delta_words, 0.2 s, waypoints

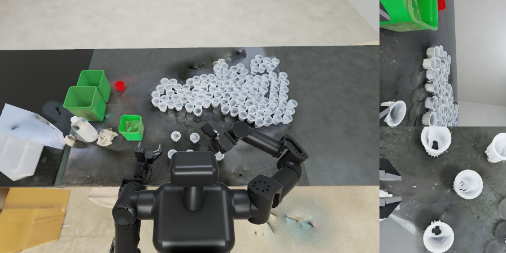R 107 1101 418, -18 97 17, 77 3 64, 25. L -236 1070 452, 12 26 96, 99 0 -13, 107. Camera 1195, -1 89 46, 100 2 0

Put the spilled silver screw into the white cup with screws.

R left 10 down 3 away 7 tipnear 4 cw 1 tipright 4 close 1
